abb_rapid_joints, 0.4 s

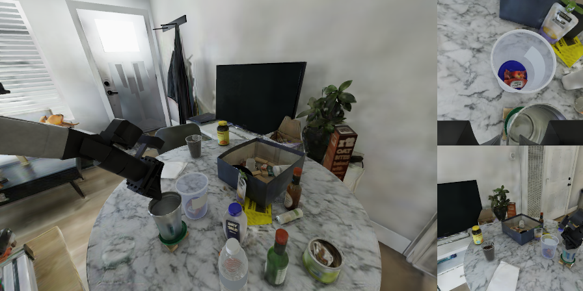R joints 12 94 61 -22 11 2, 378 46 158, 59 -7 -80, 7 -99 14, 24. Camera 224 -354 511, 67 59 -45, 64 -77 -5
MoveAbsJ [11.5,93.9,61.2,-22.3,10.9,1.6], vmax, fine, tool0;
g_MoveTo 23.9;

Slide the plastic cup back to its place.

MoveAbsJ [11.5,92.0,64.5,-28.7,10.9,1.6], vmax, fine, tool0;
g_MoveTo 23.4;
